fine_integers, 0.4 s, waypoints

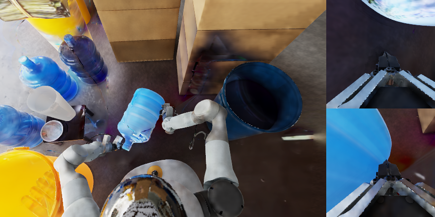R 577 -163 148, 68 -2 -73, -17 -98 -13, 0. L 356 172 17, 3 -63 -78, -54 -67 52, 0. Camera 141 -37 1352, 33 -9 -94, -22 -98 2
57732,-16280,14792,-28490,3281,-11231,0,35639,17181,1724,23872,-6801,2792,0

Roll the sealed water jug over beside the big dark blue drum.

57896,-15285,15095,-28308,3139,-11215,0,35819,17518,1727,24209,-6803,2967,0
